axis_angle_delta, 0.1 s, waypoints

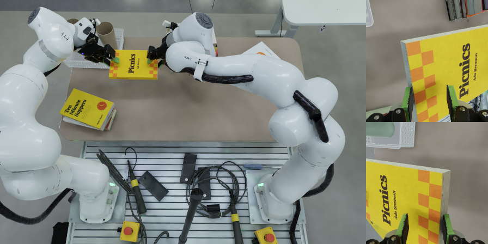R 475 140 213, 12 57 -81, 4 -82 -57, 46. L 476 317 218, 9 -54 -84, -10 -84 53, 46. Camera -215 16 1171, 40 0 -92, 0 -100 0

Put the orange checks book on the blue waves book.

right position: 1.6 -1.6 1.4; rotation: 0.85 0.05 0.52 1.8
left position: 1.6 -4.0 1.2; rotation: -0.03 0.21 -0.98 3.1; gripper: 4.6
